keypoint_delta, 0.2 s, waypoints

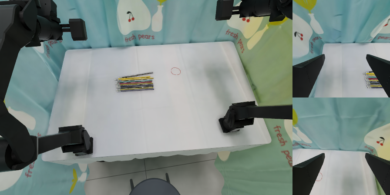R 314 331 527, -10 62 78, 99 0 13, 86. L -290 356 438, -7 69 72, 100 2 8, 86. Camera 634, 0 89 45, 100 0 0

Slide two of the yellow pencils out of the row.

R500500500 L556531513525553409531523499
